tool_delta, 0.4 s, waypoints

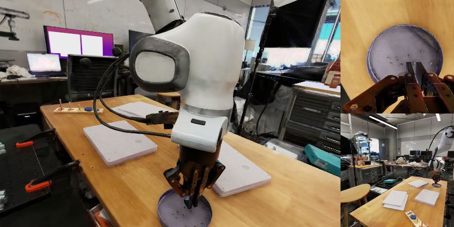R 69 296 291, 0 100 0, 91 0 42, 7. Camera 333, 3 34 94, 100 -8 0

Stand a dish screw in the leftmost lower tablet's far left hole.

R519496502501501502501
